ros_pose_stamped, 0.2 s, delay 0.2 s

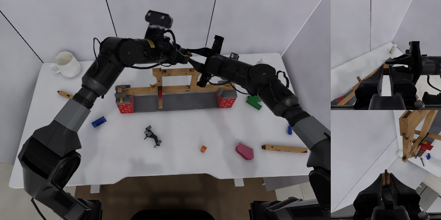R 420 -38 342, 61 74 -28, -69 32 -66, 17. L 413 -9 364, 50 -65 -58, -62 -73 29, 14. Camera -5 23 834, 44 2 -90, 1 -100 -2
right_pose: {position: {x: 0.4198, y: -0.0378, z: 0.3417}, orientation: {x: -0.584, y: 0.549, z: 0.037, w: 0.597}}
right_gripper: {position: 0.0171}
left_pose: {position: {x: 0.4129, y: -0.0086, z: 0.3644}, orientation: {x: 0.854, y: -0.243, z: 0.369, w: 0.274}}
left_gripper: {position: 0.0135}

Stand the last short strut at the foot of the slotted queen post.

right_pose: {position: {x: 0.4196, y: -0.0387, z: 0.3418}, orientation: {x: -0.584, y: 0.547, z: 0.035, w: 0.599}}
right_gripper: {position: 0.0302}
left_pose: {position: {x: 0.4124, y: -0.0078, z: 0.3641}, orientation: {x: 0.854, y: -0.244, z: 0.369, w: 0.274}}
left_gripper: {position: 0.0000}
